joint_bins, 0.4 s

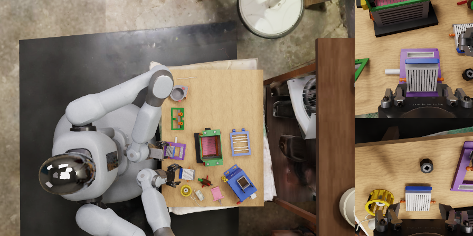R joints 40 60 -109 133 -34 -39 -63, 376 -143 66, 52 -12 -84, 23 97 0, 70. L joints -27 -73 93 -128 -139 -21 -71, 324 -17 44, 44 -11 -89, -25 -97 -1, 54. Camera 343 132 1992, 2 1 -100, 99 -12 2

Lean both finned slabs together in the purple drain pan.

125 126 130 128 124 129 124 176 128 128 128 128 128 128 128 32
